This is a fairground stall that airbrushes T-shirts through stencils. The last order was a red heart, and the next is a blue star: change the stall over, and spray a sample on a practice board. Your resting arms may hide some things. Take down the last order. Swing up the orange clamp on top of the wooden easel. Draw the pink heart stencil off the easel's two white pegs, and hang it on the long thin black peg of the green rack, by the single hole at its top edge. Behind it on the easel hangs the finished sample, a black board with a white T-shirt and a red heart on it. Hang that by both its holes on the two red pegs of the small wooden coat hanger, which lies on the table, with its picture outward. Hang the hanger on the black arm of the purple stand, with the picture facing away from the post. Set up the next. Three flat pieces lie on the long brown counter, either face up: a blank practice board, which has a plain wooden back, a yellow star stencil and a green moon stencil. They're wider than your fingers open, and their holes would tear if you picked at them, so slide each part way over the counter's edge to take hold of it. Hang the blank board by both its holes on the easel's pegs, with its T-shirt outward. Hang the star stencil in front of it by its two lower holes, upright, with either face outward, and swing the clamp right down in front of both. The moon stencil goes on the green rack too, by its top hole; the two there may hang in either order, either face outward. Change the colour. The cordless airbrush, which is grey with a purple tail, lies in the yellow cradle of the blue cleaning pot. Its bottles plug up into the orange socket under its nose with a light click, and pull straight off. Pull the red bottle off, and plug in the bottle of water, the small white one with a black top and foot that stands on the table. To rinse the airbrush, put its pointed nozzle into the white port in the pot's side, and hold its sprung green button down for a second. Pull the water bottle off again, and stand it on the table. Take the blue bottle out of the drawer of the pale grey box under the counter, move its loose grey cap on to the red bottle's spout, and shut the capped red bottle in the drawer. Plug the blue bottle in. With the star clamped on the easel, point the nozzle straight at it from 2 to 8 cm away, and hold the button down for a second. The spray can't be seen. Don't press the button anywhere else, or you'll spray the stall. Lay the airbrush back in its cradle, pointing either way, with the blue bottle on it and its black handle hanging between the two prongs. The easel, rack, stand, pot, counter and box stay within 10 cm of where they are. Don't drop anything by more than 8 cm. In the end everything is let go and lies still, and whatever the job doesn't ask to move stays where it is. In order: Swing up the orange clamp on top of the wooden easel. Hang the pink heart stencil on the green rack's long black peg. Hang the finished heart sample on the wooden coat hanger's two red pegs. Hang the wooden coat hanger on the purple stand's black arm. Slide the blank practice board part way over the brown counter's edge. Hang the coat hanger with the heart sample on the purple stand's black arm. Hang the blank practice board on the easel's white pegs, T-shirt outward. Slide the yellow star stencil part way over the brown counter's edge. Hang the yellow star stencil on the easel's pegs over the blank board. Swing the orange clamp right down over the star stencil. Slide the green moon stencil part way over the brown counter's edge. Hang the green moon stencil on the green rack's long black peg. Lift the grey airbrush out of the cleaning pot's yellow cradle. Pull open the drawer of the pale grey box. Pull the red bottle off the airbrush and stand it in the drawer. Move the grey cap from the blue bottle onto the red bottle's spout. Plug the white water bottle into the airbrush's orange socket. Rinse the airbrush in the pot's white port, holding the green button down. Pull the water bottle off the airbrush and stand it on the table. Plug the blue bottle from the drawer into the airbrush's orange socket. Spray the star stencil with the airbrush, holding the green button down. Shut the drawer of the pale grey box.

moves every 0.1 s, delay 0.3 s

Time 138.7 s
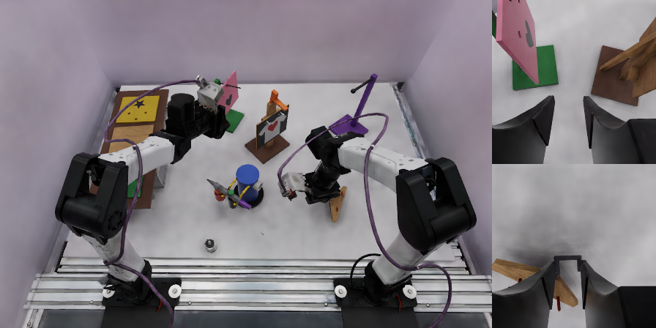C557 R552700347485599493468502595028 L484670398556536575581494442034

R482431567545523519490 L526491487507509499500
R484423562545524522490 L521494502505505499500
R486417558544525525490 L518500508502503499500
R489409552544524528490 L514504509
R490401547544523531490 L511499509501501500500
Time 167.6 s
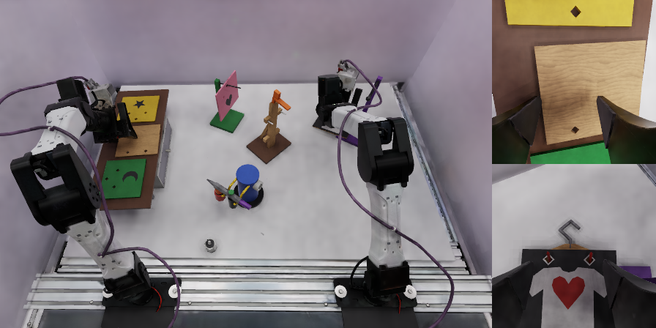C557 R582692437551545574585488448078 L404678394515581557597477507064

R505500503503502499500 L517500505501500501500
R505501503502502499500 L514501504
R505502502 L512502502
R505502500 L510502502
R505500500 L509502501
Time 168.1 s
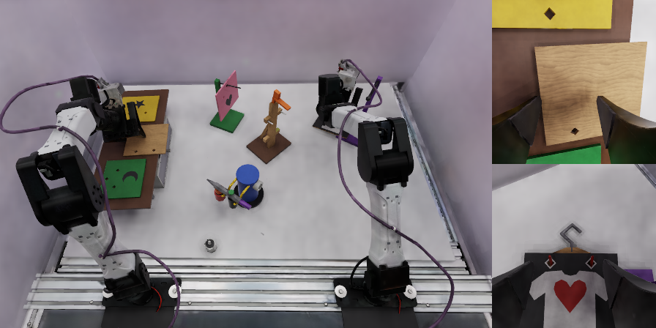C557 R582691438551543575585490448078 L410679395514581557597478506064

R504497500 L509502501
R502497500 L509502502
R501497500 L512495501
L515488501501498497500
L510482499501500497500
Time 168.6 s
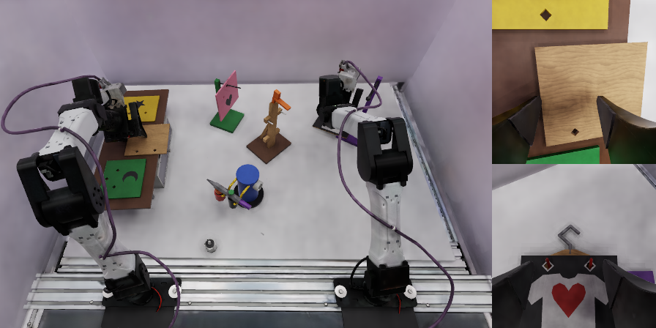C557 R583692438552543574584490447078 L411679395514580558598479506064

L501476496501501497500
L499467495500502499500
L503457498501503499500
L503442496506503503500
L504435491509504506500
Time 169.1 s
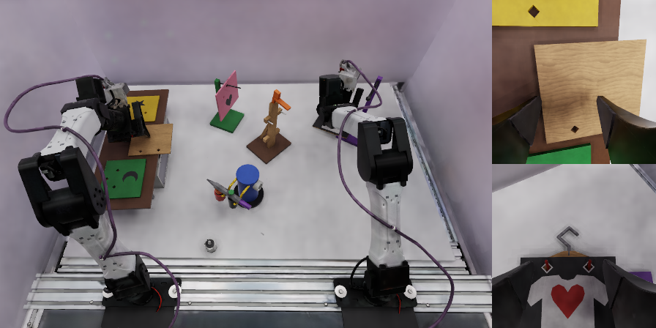C557 R583692438553542574584490446078 L413678394515581556597478506064

L507425480512505508500
L508415474516505510500
L508411469518505511500
L509413464518505512500
L509422462517505512500
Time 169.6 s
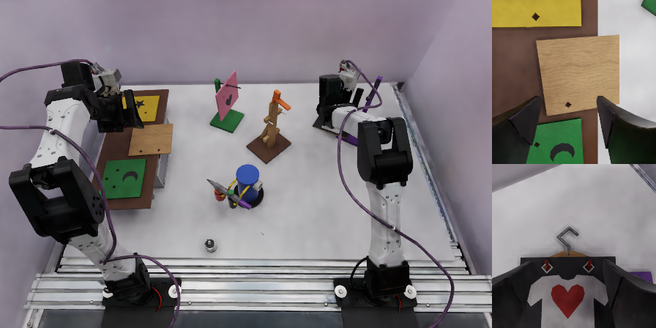C557 R583692438553542574584490446078 L414660391514578561598480503064

L508432461516504511500
L506450469512503509500
L503462478510502508500
L501478490505501506500
L499488498502501504500
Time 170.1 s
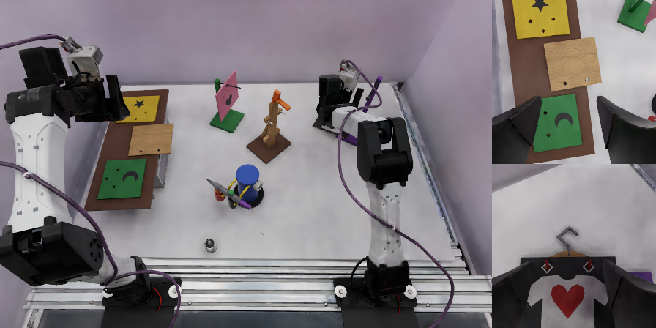C557 R583692438553542574584490446078 L417632377509563577600492495064

L499492502501501503500
L499491503502501503500
L499490503502501503500
L499490504502500502500
L499492504
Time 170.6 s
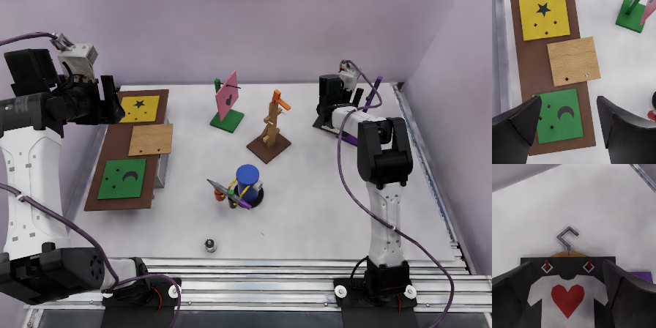C557 R583692438553542574584490446078 L418626372508559580600496493064

L499497504
L499503502
L499503502
hold
hold
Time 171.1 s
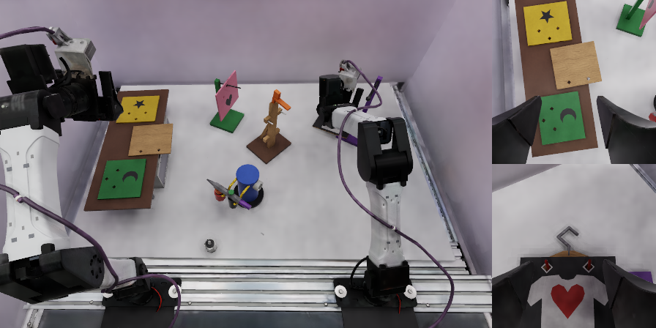C557 R583692438553542574584489446078 L418624373507558581600498493064

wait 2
R501503502
R503506505
R504510507
R506515508
R507522507
R506526506
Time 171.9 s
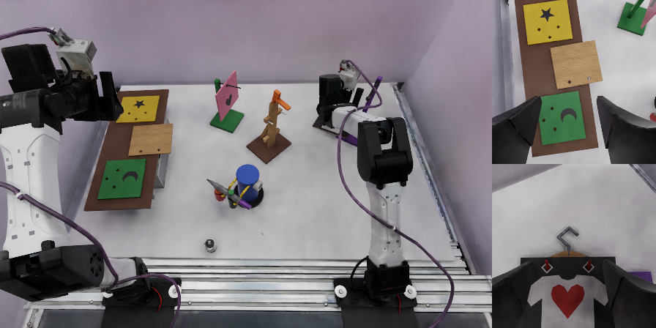C557 R583691439553542574584490446078 L417624373507558581600498493064

R504523505
R501518505
R500512505
R500509505
R500510504
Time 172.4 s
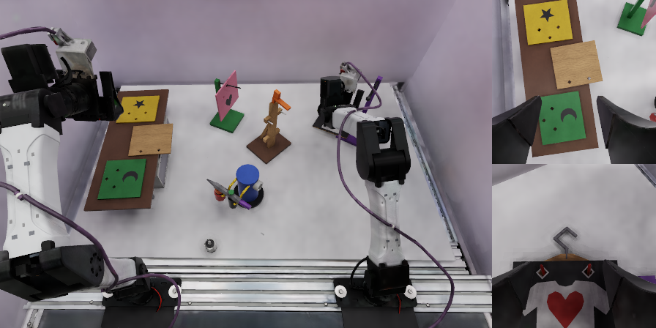C557 R585696440553543573583488446078 L417624373507558581600498493064

R501511503
R501511503
R501511503
R501511502
R501508501
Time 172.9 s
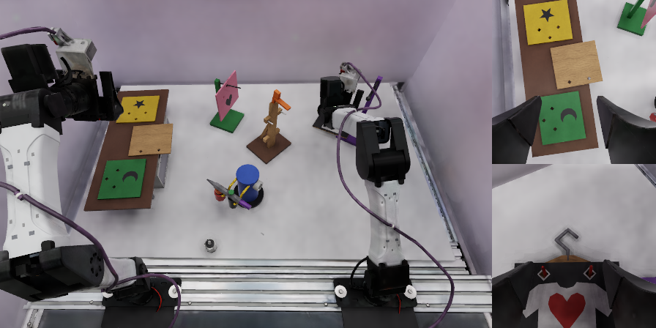C557 R585696440553542574583489446078 L417624373507558581600498493064

R500503500500500500460
R500500499500500500460
R498490499501500500460
R495479499502500500460
R494485499500500500460
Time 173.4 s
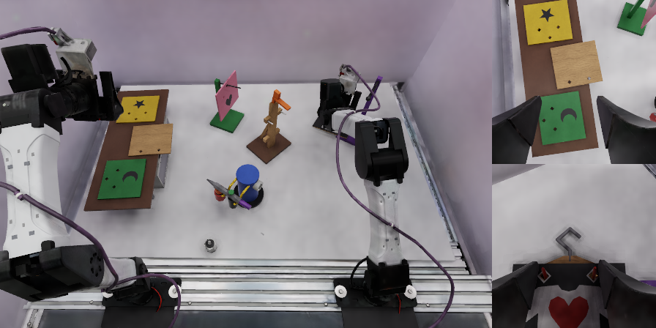C557 R585698441553542574584490446064 L417624373507558581600498493064

R493489498499501500460
R494491498
R492490500
R490490501500500500490
R490490501
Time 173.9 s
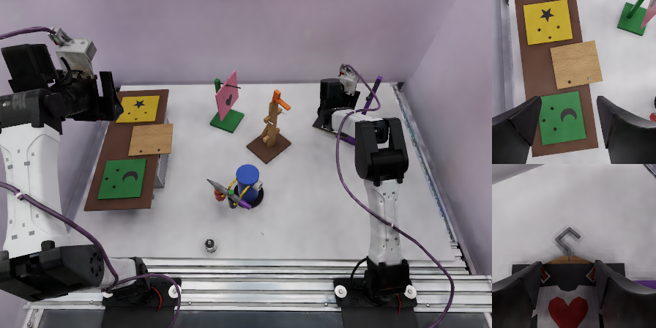C557 R585698441552542574584489447059 L417624373507558581600498493064

R489490502
R488489504
R488490505
R488492504501500500490
R489497500
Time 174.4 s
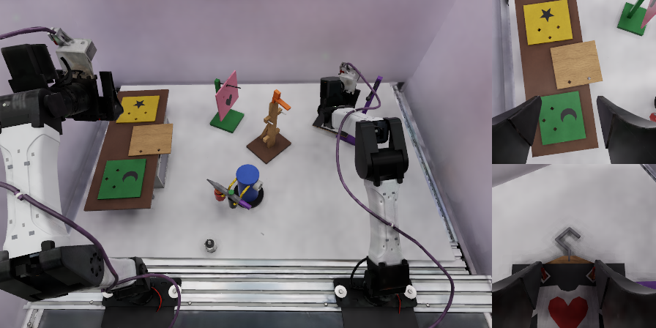C557 R585697442552543574584489447059 L417624373507558581600498493064

R490499498
R491499498
R491498498
R492498498
R495497499
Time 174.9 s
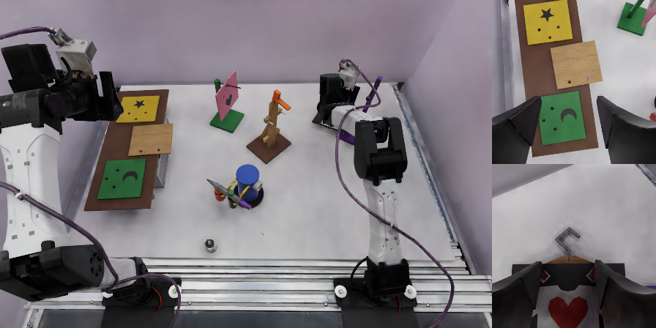C557 R584695444552542574584490447059 L417624373507558581600498493064

R499497500
R503496500
R504497500
R503499500
R503499500
